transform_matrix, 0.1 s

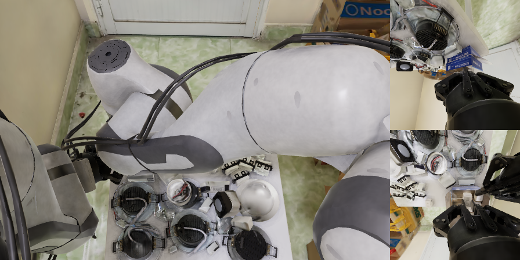R 490 139 107, 8 1 -100, -3 100 1, 21. L 463 178 81, 58 -51 -63, 66 75 0, 0. Camera 111 -4 848, 49 1 -87, 2 -100 0
right matrix: -0.997 -0.026 0.079 0.490 -0.026 1.000 0.007 0.139 -0.079 0.005 -0.997 0.107; gripper: 0.021
left matrix: -0.472 0.661 0.583 0.463 0.414 0.750 -0.515 0.178 -0.778 -0.001 -0.628 0.081; gripper: 0.000

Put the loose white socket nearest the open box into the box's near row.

right matrix: -0.994 -0.021 0.103 0.492 -0.021 1.000 -0.001 0.138 -0.103 -0.003 -0.995 0.108; gripper: 0.000
left matrix: -0.481 0.659 0.578 0.458 0.424 0.752 -0.505 0.180 -0.768 0.002 -0.641 0.076
